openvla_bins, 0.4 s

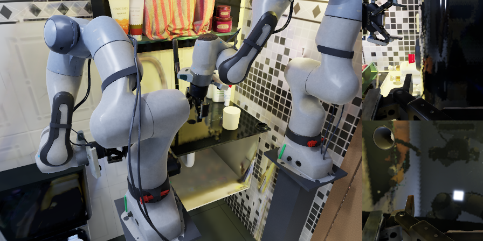R 54 -21 1100, -11 78 61, 43 59 -68, 88. L -211 89 1077, 90 -21 37, 0 87 50, 88. Camera 836, 0 -86 -51

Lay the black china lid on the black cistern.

128 128 128 128 128 128 255 129 128 128 128 128 129 255
